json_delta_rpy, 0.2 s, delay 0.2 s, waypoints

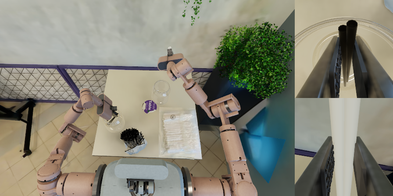R 747 -140 475, 88 -7 -47, 5 -97 25, 17. L 445 223 173, 0 -36 -93, -99 -12 4, 9. Camera -4 -17 1239, 49 2 -87, 3 -100 0

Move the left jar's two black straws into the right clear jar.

{"right": {"position": {"x": 0.2, "y": 1.6, "z": 1.6}, "rotation": {"roll": 0.0, "pitch": -0.4, "yaw": -0.2}, "grip": 0.17}, "left": {"position": {"x": 0.1, "y": 1.1, "z": 5.3}, "rotation": {"roll": -0.1, "pitch": -0.1, "yaw": 0.1}, "grip": 0.07}}
